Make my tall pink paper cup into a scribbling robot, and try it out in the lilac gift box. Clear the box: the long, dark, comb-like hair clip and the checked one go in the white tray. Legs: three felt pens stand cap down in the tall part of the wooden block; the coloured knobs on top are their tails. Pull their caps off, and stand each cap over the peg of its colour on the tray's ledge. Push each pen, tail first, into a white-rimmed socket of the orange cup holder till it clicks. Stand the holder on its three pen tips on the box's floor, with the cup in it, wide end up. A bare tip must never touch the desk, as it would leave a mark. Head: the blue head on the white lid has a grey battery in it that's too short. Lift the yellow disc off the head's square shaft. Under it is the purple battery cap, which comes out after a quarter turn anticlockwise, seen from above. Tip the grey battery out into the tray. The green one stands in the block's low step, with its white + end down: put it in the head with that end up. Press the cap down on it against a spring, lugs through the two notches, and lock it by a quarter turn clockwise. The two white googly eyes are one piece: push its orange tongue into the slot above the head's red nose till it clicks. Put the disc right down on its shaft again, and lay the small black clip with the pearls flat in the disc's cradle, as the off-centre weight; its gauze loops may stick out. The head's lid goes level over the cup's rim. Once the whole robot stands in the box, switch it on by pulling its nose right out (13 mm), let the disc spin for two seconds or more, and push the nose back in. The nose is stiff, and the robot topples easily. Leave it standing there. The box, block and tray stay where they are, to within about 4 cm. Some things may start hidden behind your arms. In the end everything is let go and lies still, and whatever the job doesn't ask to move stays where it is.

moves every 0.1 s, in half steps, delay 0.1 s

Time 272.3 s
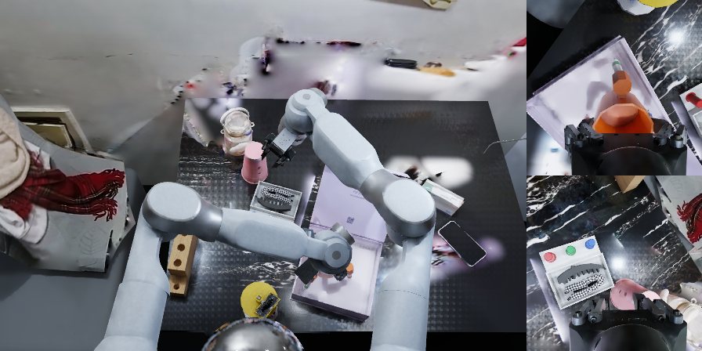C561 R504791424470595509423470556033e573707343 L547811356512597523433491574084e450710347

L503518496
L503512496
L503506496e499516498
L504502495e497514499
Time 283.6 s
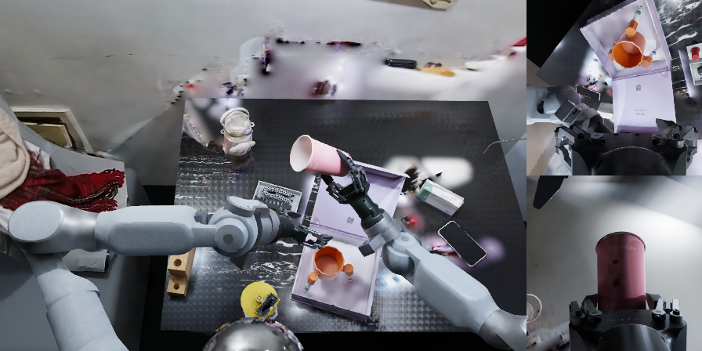C561 R541741399441462571555416500072e633731279 L535755359564570531433532567101e395705334

R523528437488504536500
R517534436488506536500
R513538436488506536500
R502528458492502523500
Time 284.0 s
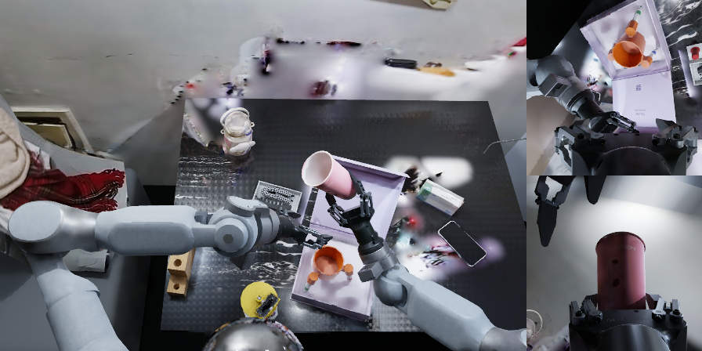C561 R547747385458453577577436503072e633734274 L535755359564570531433532567101e395705334

R498530462491504521500
R505534454492508527500
R497538456492504523500e487538484
R491540459494506522500e483546482
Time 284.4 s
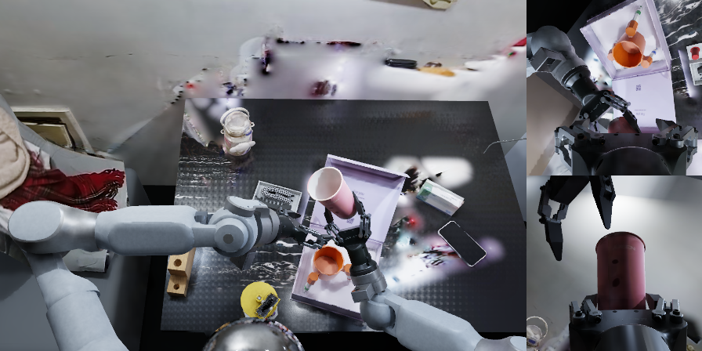C561 R547754377468451581586449504072e631740272 L535755359564570531433532567101e395705334

R495540457496510525500
R487548455492506523500
R490544465493506517500
R490534473496506514500e476548472
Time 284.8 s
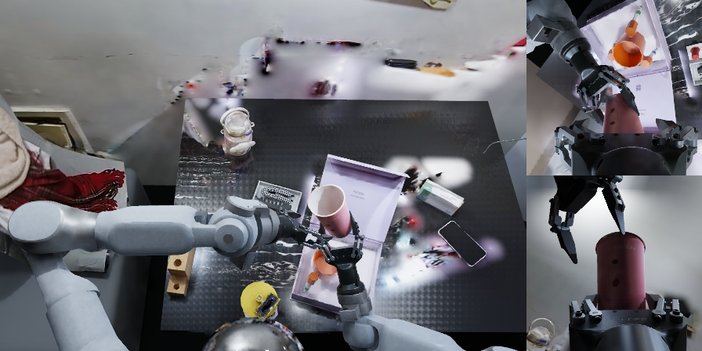C561 R546760370479450584592462500072e628748270 L535755359564570531433532567101e395705334

R489530479497504511500e475546466
R496524484498506508500
R496518489498504505500
R495514491498502505500
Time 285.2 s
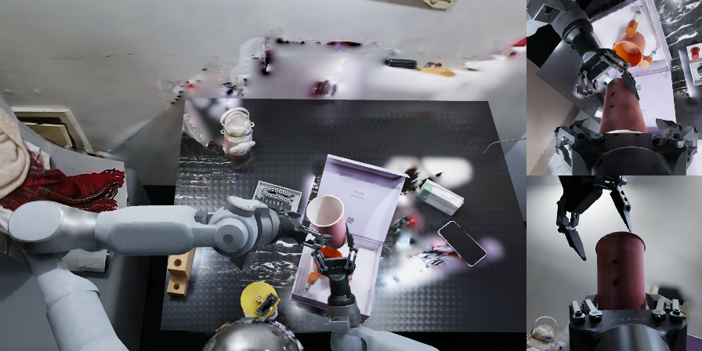C561 R544766366486450586595469497072e623756265 L535755359564570531433532567101e395705334

R498512492498502505500e484526466
R495512491e480528459
R502514492498504505500
R501512493498504505500
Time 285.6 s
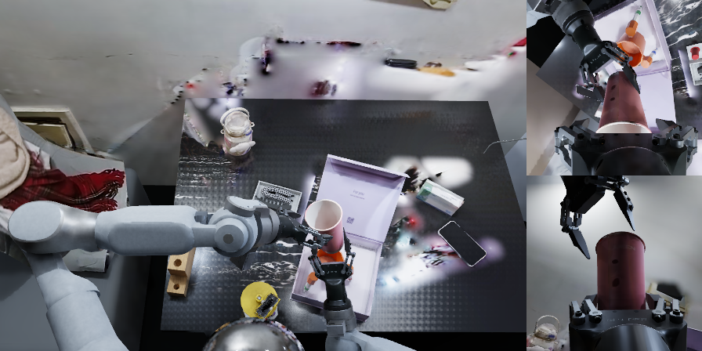C561 R543769364488451586596472497072e620760260 L535755359564570531433532567101e395705334

R498506496
Re491512480
Re493508479
hold
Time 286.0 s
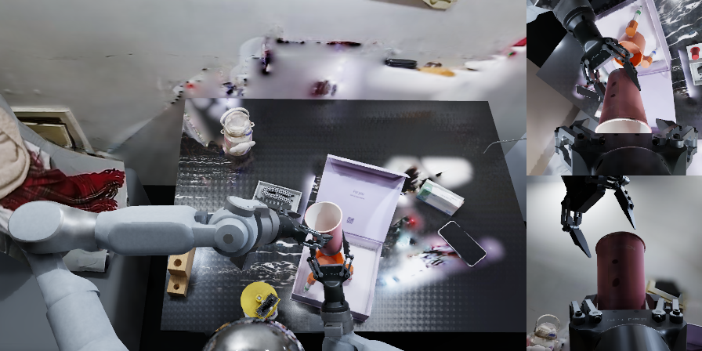C561 R543770363490451587596473496072e619762258 L535755359564570531433532567101e395705334

hold
hold
hold
L512510509
L523520517503498501500
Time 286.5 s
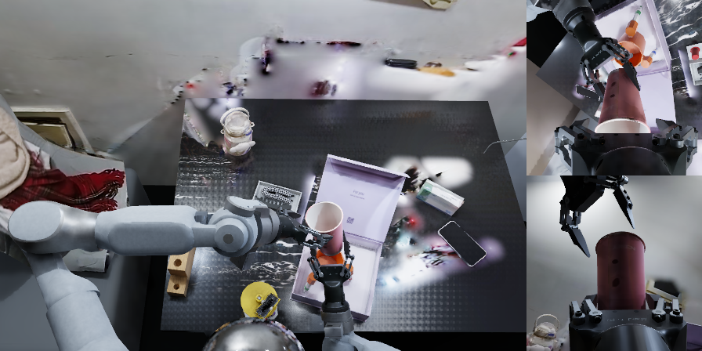C561 R543770363491451587596473496072e618763257 L536755359564570531433532567101e395705334

L517516514
L513516507
L515516510
L515520508
